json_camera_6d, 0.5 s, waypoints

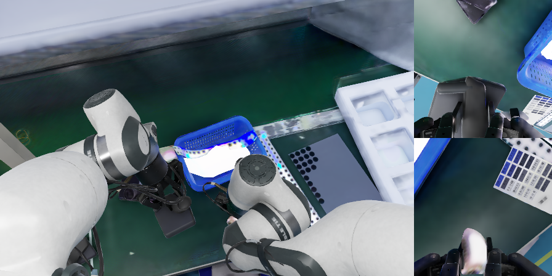R 82 215 975, -3 44 90, 87 45 -20, 29. L -85 160 914, 35 67 65, 65 -67 35, 39. Camera 1045, 0 -46 -89
{"right": {"position": [0.082, 0.215, 0.975], "rotation": [0.491, -0.774, 0.400, 0.871, 0.451, -0.195], "gripper": 0.029}, "left": {"position": [-0.085, 0.160, 0.914], "rotation": [-0.672, -0.303, 0.676, 0.653, -0.673, 0.348], "gripper": 0.039}}

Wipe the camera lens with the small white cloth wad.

{"right": {"position": [0.067, 0.211, 0.958], "rotation": [0.148, -0.896, 0.418, 0.987, 0.161, -0.005], "gripper": 0.000}, "left": {"position": [-0.084, 0.160, 0.914], "rotation": [-0.673, -0.304, 0.675, 0.653, -0.673, 0.348], "gripper": 0.000}}
